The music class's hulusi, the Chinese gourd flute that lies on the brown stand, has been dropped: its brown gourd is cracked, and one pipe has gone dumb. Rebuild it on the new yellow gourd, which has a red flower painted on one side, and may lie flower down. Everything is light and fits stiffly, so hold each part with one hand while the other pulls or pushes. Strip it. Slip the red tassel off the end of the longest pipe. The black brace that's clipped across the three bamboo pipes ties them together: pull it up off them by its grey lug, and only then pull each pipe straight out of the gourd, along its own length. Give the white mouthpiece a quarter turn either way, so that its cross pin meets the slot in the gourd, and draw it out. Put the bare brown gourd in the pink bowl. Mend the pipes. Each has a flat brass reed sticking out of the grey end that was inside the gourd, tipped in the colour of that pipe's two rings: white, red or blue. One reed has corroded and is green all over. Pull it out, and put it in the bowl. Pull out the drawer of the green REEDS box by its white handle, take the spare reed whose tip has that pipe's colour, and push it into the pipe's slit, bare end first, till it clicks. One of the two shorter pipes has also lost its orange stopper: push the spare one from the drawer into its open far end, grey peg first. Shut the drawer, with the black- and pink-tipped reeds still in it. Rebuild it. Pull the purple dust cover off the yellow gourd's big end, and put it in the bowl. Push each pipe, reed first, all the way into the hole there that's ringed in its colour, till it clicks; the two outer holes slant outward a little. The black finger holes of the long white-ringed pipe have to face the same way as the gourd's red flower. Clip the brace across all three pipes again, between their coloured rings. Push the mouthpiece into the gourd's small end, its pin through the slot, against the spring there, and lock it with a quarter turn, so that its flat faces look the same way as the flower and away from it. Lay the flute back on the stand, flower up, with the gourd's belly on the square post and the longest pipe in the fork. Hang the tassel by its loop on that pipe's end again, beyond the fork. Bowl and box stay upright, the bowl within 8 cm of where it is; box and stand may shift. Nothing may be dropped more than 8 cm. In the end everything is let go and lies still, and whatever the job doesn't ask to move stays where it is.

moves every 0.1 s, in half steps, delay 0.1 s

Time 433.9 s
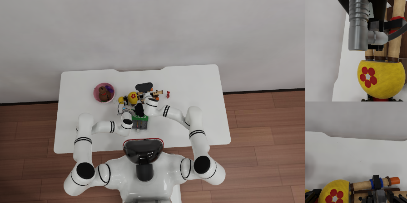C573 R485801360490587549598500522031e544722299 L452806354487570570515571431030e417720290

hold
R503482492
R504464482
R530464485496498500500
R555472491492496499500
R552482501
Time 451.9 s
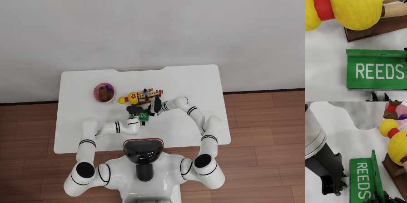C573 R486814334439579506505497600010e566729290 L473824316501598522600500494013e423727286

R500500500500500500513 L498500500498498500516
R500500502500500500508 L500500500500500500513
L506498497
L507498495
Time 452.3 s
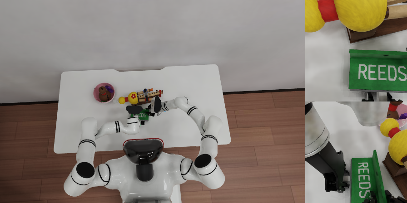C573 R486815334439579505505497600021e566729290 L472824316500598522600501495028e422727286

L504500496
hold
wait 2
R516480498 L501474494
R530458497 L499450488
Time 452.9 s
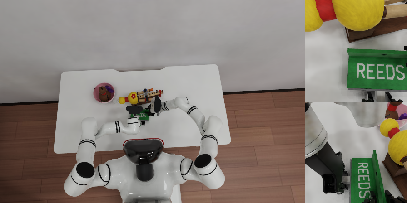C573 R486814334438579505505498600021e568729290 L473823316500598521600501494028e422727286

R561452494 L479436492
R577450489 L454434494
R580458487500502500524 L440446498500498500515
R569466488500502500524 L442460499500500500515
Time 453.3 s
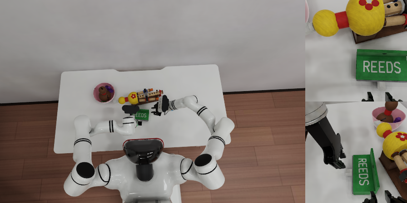C573 R498804332438579505505497600026e579725287 L467811313501598521600501494031e415722288

R568472486500500500514 L440464498500500500509
R545480492 L460476500
R541484492 L458476500
R541480490 L452470498
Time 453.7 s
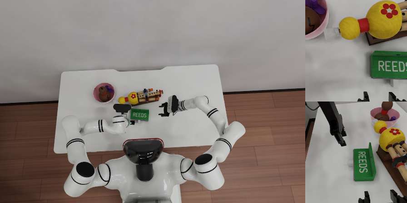C573 R509799330438578506506497600044e588721282 L457805313501598521600501494043e404717286

R545484492e529476489 L450470501
R533486493e523478492 L462476500e464490479
R520496496 L468480499e470494479
R508500497 L472484499
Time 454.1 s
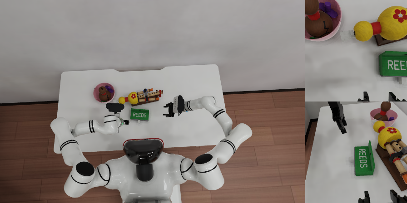C573 R516795329438578506506497600044e593718280 L449800312501598521600501494043e396713283

L478486502
L484488500
L486490501
L488492501
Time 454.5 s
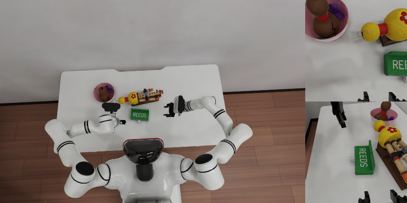C573 R517795329438578506506497600044e593718279 L444797312500598521600501494043e392711281

L488492501
L488490501
L490492501
L496496502
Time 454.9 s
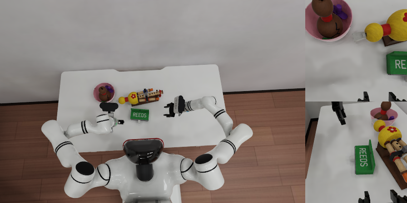C573 R517795329438578506506497600044e593717279 L442796312500598521600501494043e390710280

hold
hold
hold
hold
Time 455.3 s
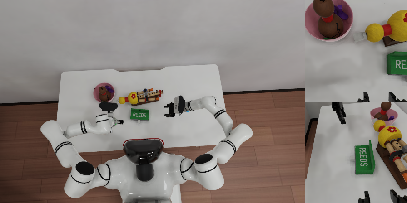C573 R517795329438578506506497600044e593717279 L441796312500598521600501494043e390710280

hold
hold
hold
hold
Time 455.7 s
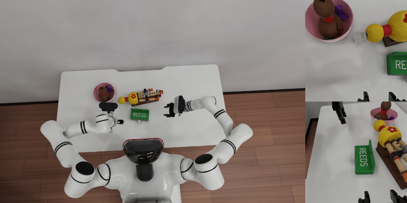C573 R517795329438578506506497600044e593717279 L441796312501598521600501494043e390710280

hold
hold
hold
hold
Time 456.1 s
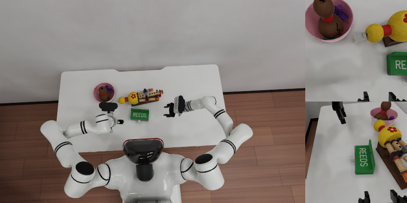C573 R517795329438578506506497600044e593717279 L441796312501598521600501494043e390710280

done
